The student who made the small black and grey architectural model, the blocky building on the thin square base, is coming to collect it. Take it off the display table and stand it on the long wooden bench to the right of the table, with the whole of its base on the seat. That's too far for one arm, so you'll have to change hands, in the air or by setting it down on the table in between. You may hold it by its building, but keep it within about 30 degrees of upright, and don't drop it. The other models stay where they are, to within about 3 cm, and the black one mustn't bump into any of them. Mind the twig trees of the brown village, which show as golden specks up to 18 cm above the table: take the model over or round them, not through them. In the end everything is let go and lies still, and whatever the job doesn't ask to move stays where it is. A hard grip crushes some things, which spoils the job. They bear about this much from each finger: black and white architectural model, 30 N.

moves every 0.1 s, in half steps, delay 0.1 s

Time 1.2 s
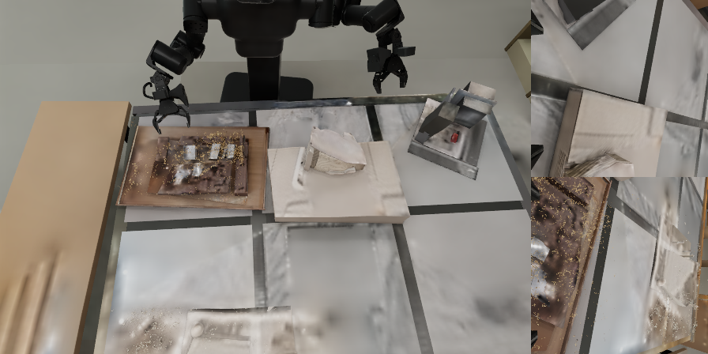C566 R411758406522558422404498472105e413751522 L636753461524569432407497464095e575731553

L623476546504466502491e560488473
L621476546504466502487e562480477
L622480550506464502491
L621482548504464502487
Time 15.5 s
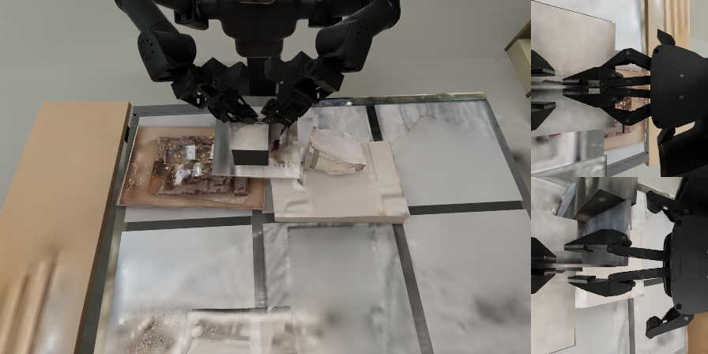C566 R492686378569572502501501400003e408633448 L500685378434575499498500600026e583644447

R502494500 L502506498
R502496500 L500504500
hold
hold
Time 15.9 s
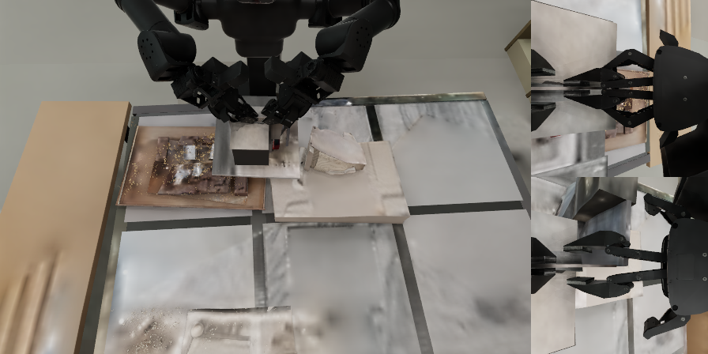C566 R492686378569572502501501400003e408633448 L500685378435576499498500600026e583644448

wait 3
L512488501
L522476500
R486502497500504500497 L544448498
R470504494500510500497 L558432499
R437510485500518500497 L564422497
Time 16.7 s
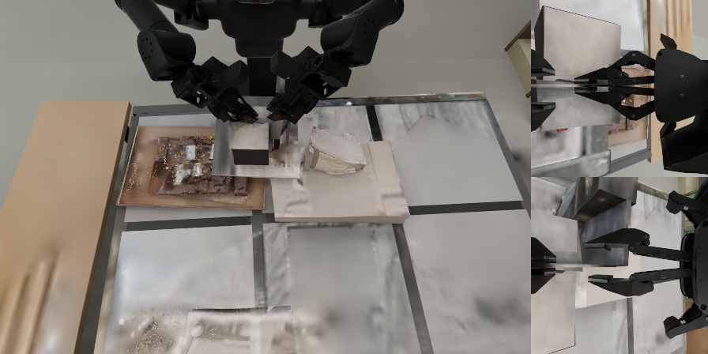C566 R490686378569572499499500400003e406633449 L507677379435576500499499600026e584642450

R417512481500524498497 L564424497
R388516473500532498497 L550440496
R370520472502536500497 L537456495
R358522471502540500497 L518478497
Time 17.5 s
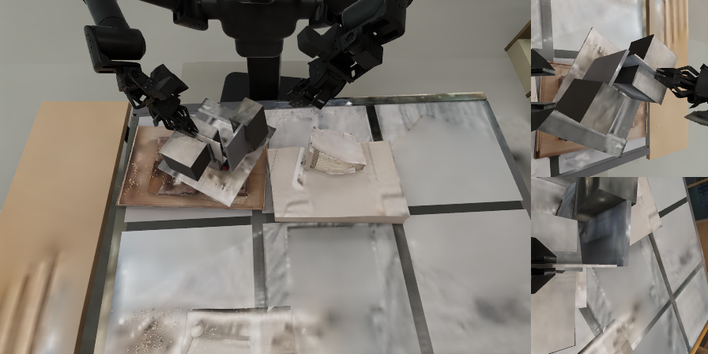C566 R441693367561571465450501413003e381642465 L518665378435576499498499600026e586639454

R357518485500544498497
R354518488500546498497
R354518490500548500497
R354516492500548498497
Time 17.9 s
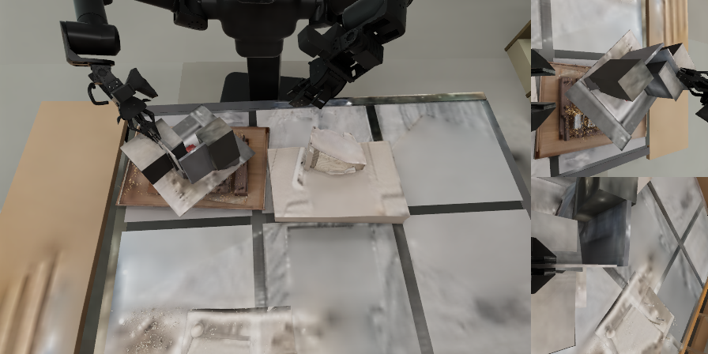C566 R412697364546571448425501434003e372649473 L518665379435576499498500600026e586639454

R358514495500548498497e463554533
R357514501500548498497e465558531
R361510505498548498497
R363508513498548498497
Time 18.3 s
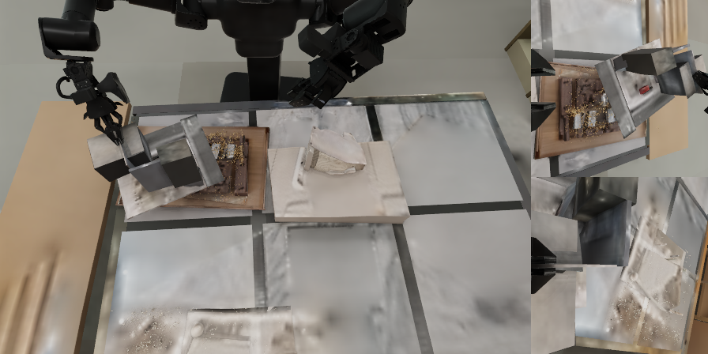C566 R383701364526572435407501464003e366659480 L518665378435576499498500600026e586639454

R364508519498548498497
R365508527498548498497
R367506532498548498497
R370502540498546498497
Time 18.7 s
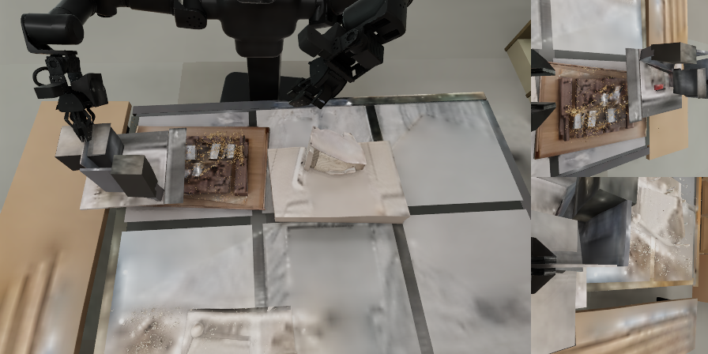C566 R354703369501572430400500498003e362669485 L518665378435576499498500600026e586639454

R374500544498546498497
R374496550496548498497
R375494554496548498497
R379494563496548498497
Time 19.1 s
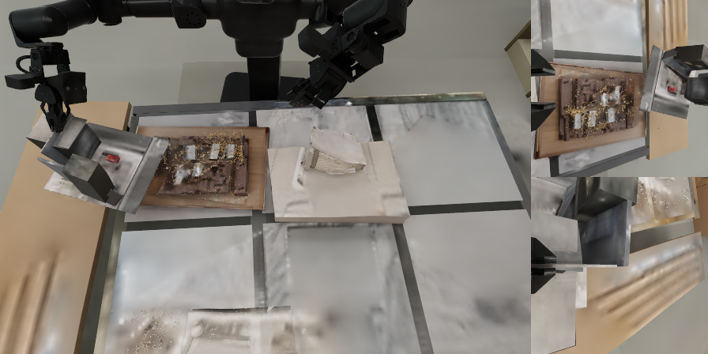C566 R328704380478572434405500532003e360679487 L518665378435576499498500600026e586639454

R380494571496548498497
R386498577496546498497
R389496583496546498497
R394496592498546498497
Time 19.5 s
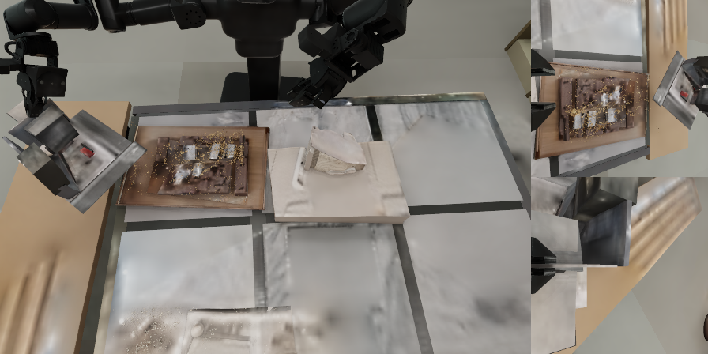C566 R304705396457571445422501562003e360687488 L518665378435576499498500600026e586639454

R398496598498544498497
R406498603498544500497
R411500607496542500497
R419500614496540500497e498510528
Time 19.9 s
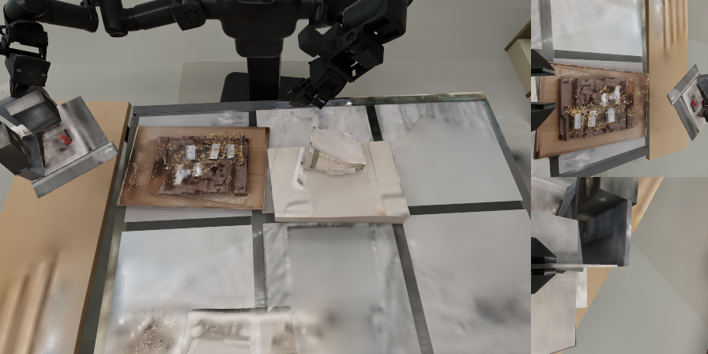C566 R283705417442571461445501584003e360691490 L518665378435576499498500600026e586639454

R422498620498540500497e497502532
R422504624502540500497
R424506624502540500497
R430524619500538500497
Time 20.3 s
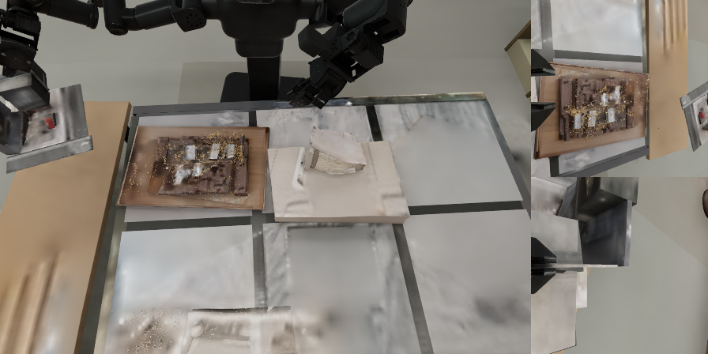C566 R267706442433571479471501596003e360693494 L518665378435576499498500600026e586639454

R433542615498536500497
R451582592500528500497
R462608571502522500497
R483632541502512500497
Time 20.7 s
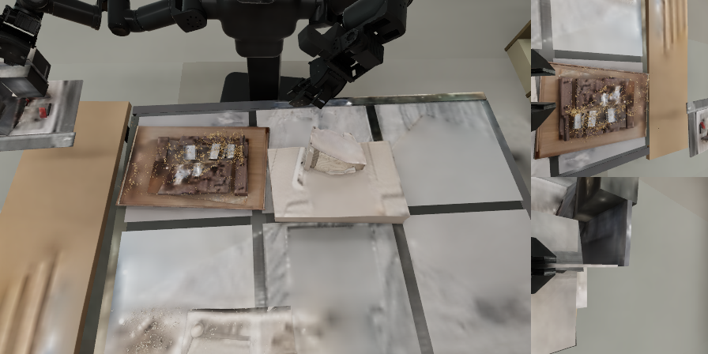C566 R256721460430571492492503600003e362700498 L518665378435576499498500600026e586639454

R492638523502506500497
R501644510
R501642512
R503642510506502500497
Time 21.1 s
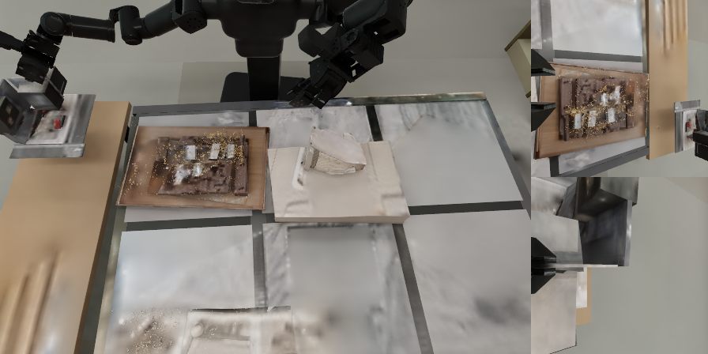C566 R255749464430571493495504600003e366713501 L518665378435576499498500600026e586639454

R501640510
R504622506
R504602504
R500568502
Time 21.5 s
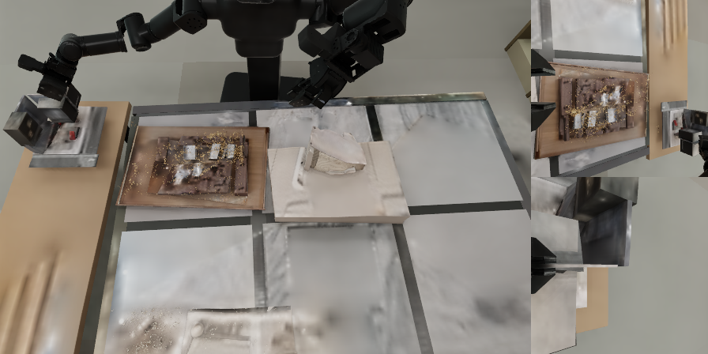C566 R255774465430572495496503600003e369719501 L518665378435576499498500600026e586639454

R500546500
R498518498
hold
R496492498
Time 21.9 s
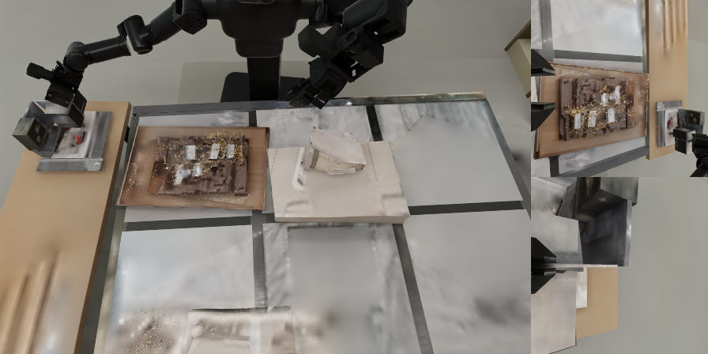C566 R256780466431572496496502600003e370720500 L518665378435576499498500600026e586639454

R496492498
R496494498
R498494500
R498496500
hold
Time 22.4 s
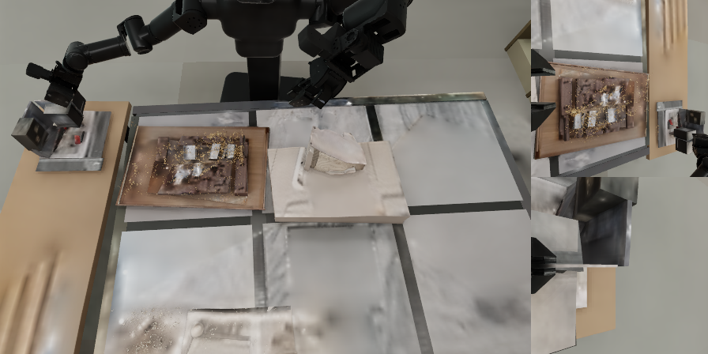C566 R255779465430571496496502600003e370720500 L518665378435576499498500600027e586639454

hold
hold
hold
R500504500
R500508500
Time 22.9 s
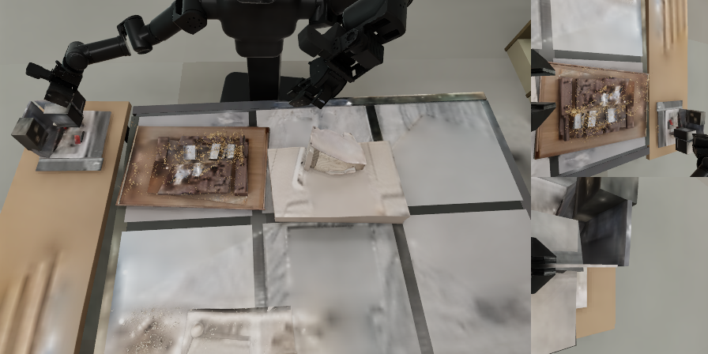C566 R255780466430571496496502600003e370720500 L518665378435576499498500600027e586639454

R500508500
R500508498
R500508498
R500508498
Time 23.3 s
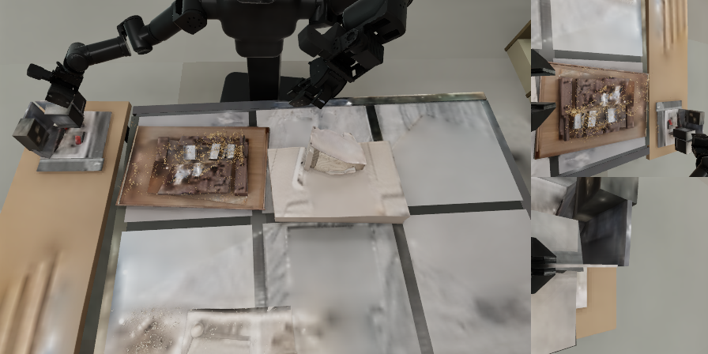C566 R255781466430571496496501600003e370720499 L518665378435576499498500600027e586639454

R500510498
R500510498
R500508498
R500508498
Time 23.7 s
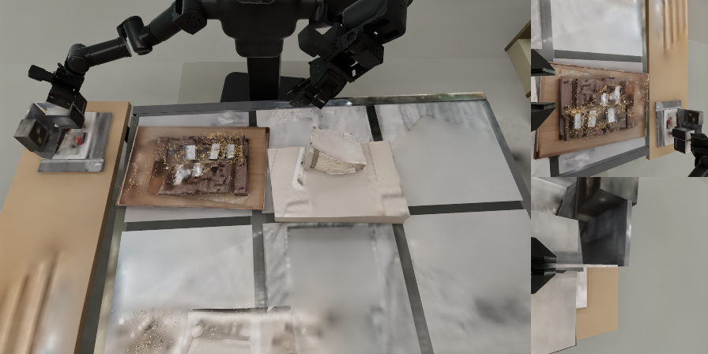C566 R255783466430572496496501600003e370720498 L518665378435576499498500600027e586639454

R500508498
R500508498
R500508498
R502512498
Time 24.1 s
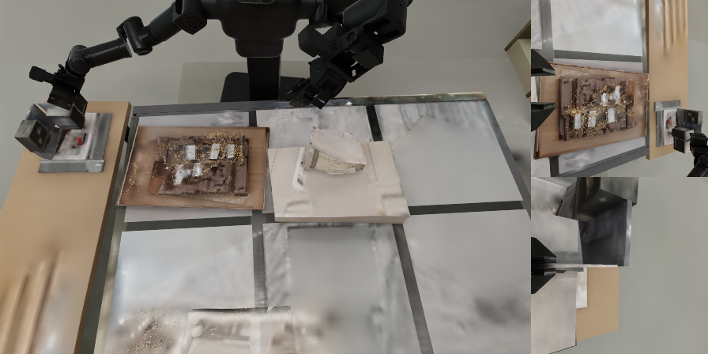C566 R255784466430571496496501600003e370720498 L518665378435576499498500600027e586639454

R502512500
R504514500
R506518500
R508520501
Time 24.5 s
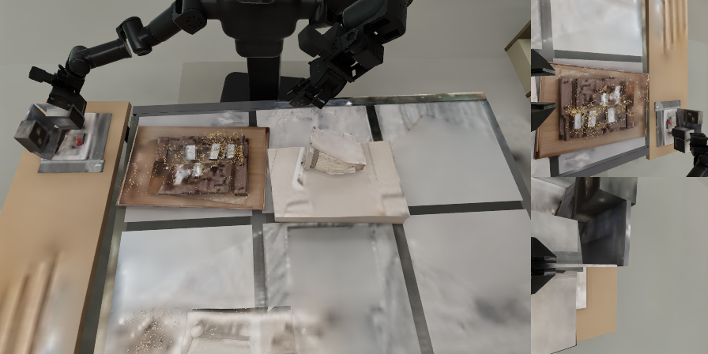C566 R254784465429570496496502600003e369720497 L518665378435576499498500600027e586639454

R510524503
R500500500500500500497
R500500500
hold
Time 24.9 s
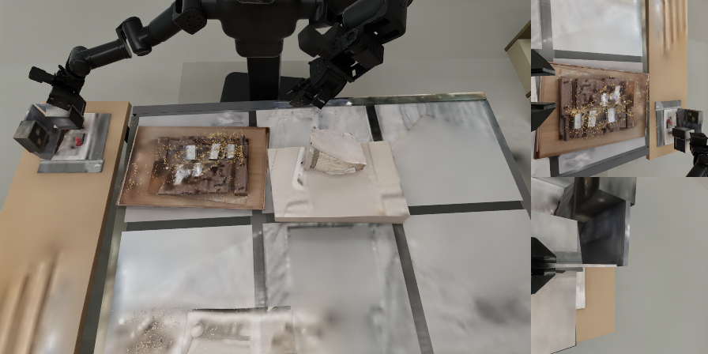C566 R254784465429570496496502600003e369720496 L518665378435576499498500600027e586639454

hold
R502504500
R502504500
R502504500500500500520
R502502498500500500520
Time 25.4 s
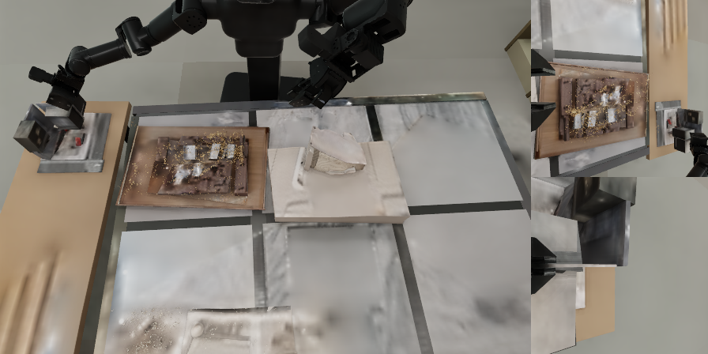C566 R254784465428570496496502600004e369719496 L518665378435576499498500600027e586639454

R502504500500500500517
R504508502500500498505
R504508502
R502504500
